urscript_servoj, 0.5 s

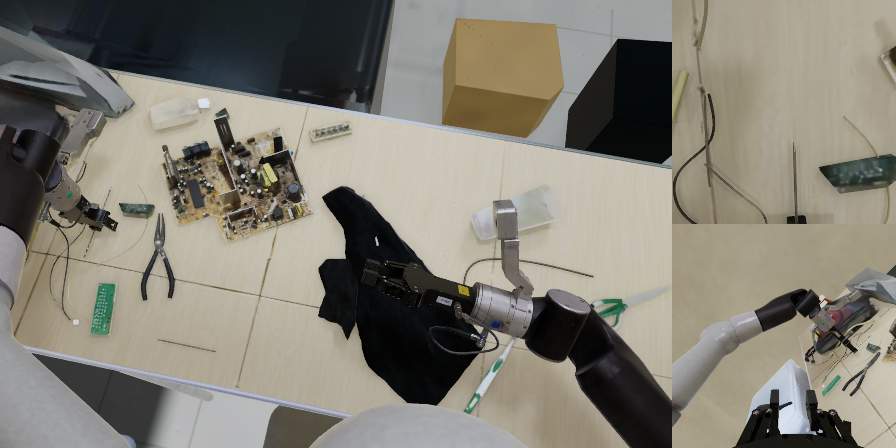R joints 38 49 -52 -113 103 26 24, 338 57 294, 5 99 10, 67 4 -74, 26. L joints 86 118 -51 -48 -78 59 -37, 398 595 16, 0 0 -100, 3 -100 0, 2. Camera 116 61 1036, 35 8 -93, 22 -98 0
servoj([0.6556, 0.8572, -0.9094, -1.9645, 1.8063, 0.4524, 0.4203]) # right
rq_move(161) # right
servoj([1.5070, 2.0605, -0.8869, -0.8339, -1.3546, 1.0262, -0.6406]) # left
rq_move(248) # left

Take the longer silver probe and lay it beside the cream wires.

rq_move(160) # right
servoj([1.4675, 2.1027, -0.7338, -0.8149, -1.4778, 0.9651, -0.6264]) # left
rq_move(255) # left
